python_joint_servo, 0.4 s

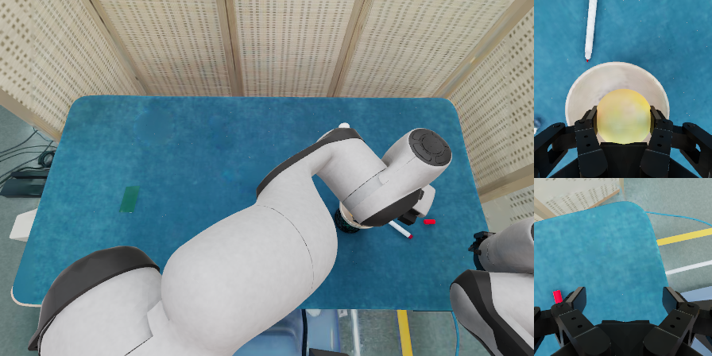R joints 21 -14 -51 -152 -42 141 55, 362 -482 162, -3 -26 -96, -99 10 0, 85. L joints -35 29 -11 -98 6 125 20, 480 -213 168, -1 0 -100, -92 39 1, 52. Camera 250 4 884, 36 5 -93, 13 -99 0
right.servo_j([0.363, -0.248, -0.888, -2.649, -0.735, 2.464, 0.961])
right.gripper.move(0.085)
left.servo_j([-0.608, 0.502, -0.187, -1.705, 0.108, 2.188, 0.355])
left.gripper.move(0.052)

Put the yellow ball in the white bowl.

left.servo_j([-0.611, 0.527, -0.184, -1.678, 0.112, 2.193, 0.354])
left.gripper.move(0.068)
